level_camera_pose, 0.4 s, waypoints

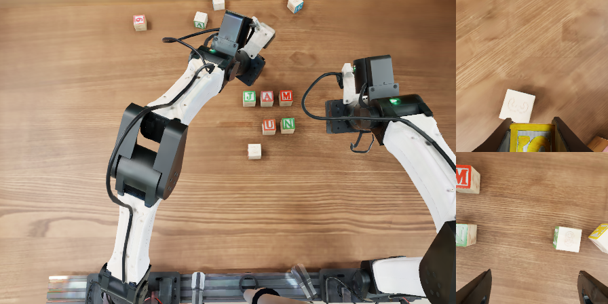R 249 780 339, -4 92 39, 100 0 10, 61. L 60 827 502, 43 77 48, 76 -1 -65, 29. Camera 902, 0 95 31, 100 0 0
R562695335496592539600500510061 L515707376543577548576499435029

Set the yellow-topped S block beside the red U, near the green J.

R562695335496592539600500510062 L515701348565573522533499406019
